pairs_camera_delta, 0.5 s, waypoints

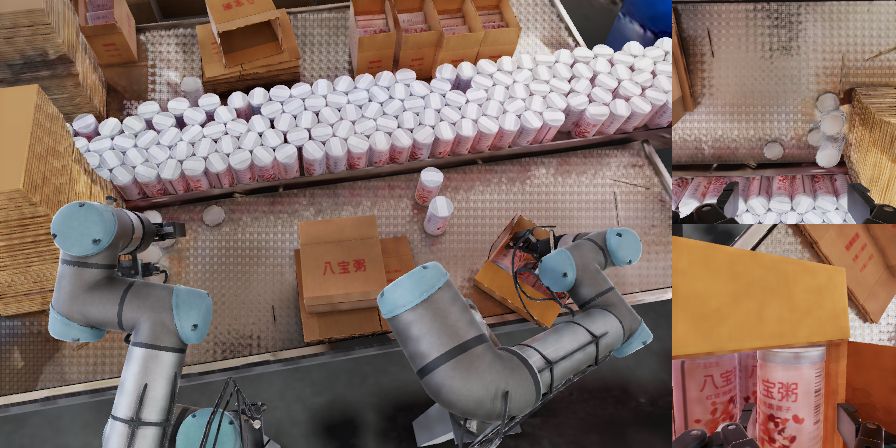R 462 82 1218, -32 12 94, -67 -73 -13, 68. L -365 23 955, -7 6 100, -99 12 -7, 87. Camera 1254, 0 -48 -88

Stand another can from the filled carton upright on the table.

R: position x=-7 y=+9 z=+22 rotation rx=-0.2 ry=-0.3 rz=+0.0 grip=-39
